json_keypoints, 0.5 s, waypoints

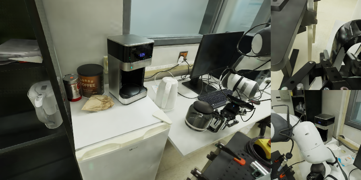R 283 -256 87, -8 88 -47, 99 12 6, 32. Camera 159 496 658, 65 -52 -55, -59 -81 7
{"arm": {"points": [292.8, -361.4, 143.4, 257.4, -258.8, 85.9, 308.7, -252.5, 88.9]}}

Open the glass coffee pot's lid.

{"arm": {"points": [291.5, -396.0, 167.2, 258.9, -292.7, 109.4, 310.4, -287.9, 112.1]}}
